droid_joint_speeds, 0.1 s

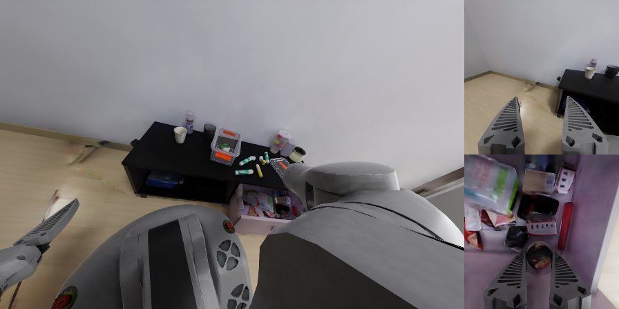R joints -6 -36 127 -58 -155 0 63, 21 -743 106, -10 -5 -99, -33 -94 8, 65. L joints 128 -3 -7 -163 -4 17 -5, 327 259 433, 92 1 -39, 1 -100 0, 119. Base. Head -31 47. Camera 45 -7 873, 56 -50 -66, -43 -86 28

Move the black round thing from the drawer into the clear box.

[0.53, 0.18, -0.37, -0.98, -0.10, 0.43, 0.46, 0.80, 0.00, 0.00, 0.00, 0.00, 0.00, 0.00, 0.00, 0.01, 0.000, 0.000, 0.00, 0.00, 0.00]
